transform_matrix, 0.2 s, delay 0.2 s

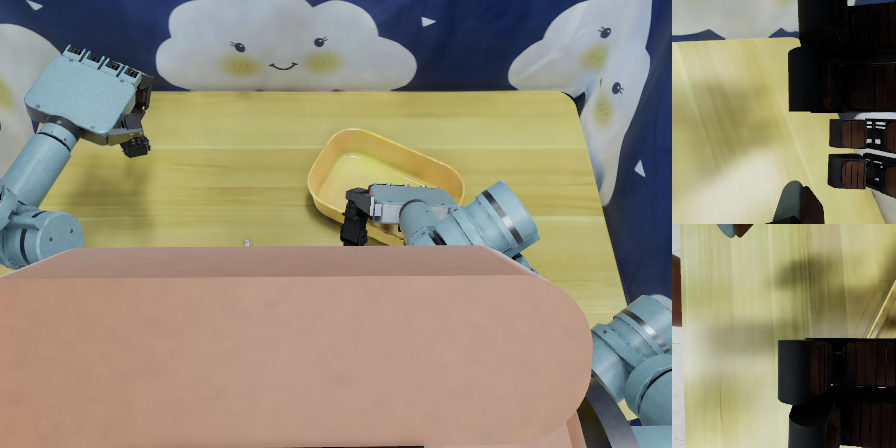R 338 -84 79, -64 20 -74, -62 43 65, 144, tips -77 -43 123, -126 -205 90, -99 -215 89, -14 -81 61, 5 -92 52. L 508 274 167, 2 15 -99, 100 9 4, 21, tips -72 82 101, -70 109 105, -48 122 106, -12 82 60, 8 91 52. Camera 8 -14 846, 44 -2 -90, -1 -100 1
right matrix: -0.445 -0.624 -0.642 0.338 -0.883 0.426 0.198 -0.084 0.150 0.655 -0.741 0.079; gripper: 0.144; thumb: -0.077 -0.043 0.123; index: -0.126 -0.205 0.090; middle: -0.099 -0.215 0.089; ring: -0.014 -0.081 0.061; little: 0.005 -0.092 0.052
left matrix: -0.097 0.995 0.021 0.508 0.984 0.093 0.154 0.274 0.151 0.036 -0.988 0.167; gripper: 0.021; thumb: -0.072 0.082 0.101; index: -0.070 0.109 0.105; middle: -0.048 0.122 0.106; ring: -0.012 0.082 0.060; little: 0.008 0.091 0.052

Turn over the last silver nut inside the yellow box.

right matrix: -0.412 -0.652 -0.636 0.336 -0.901 0.394 0.180 -0.087 0.133 0.648 -0.750 0.077; gripper: 0.145; thumb: -0.077 -0.044 0.123; middle: -0.099 -0.214 0.089; ring: -0.014 -0.081 0.062
left matrix: -0.098 0.995 0.021 0.508 0.984 0.094 0.154 0.274 0.151 0.036 -0.988 0.167; thumb: -0.072 0.082 0.100
